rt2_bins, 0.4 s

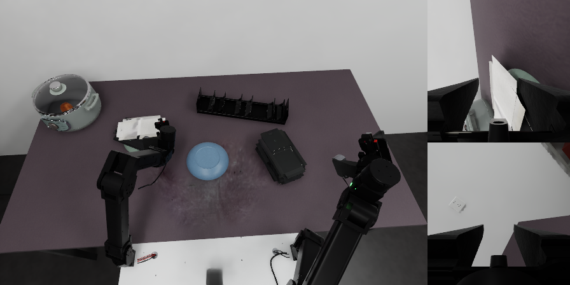R 229 -475 422, 80 -60 -5, -42 -49 -76, 44. L 537 215 64, 87 24 -44, -44 -5 -90, 57. Camera -97 -3 986, 51 -1 -86, -3 -100 -1

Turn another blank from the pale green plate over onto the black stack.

0 128 128 128 128 128 128 149 127 128 130 129 118 127 163
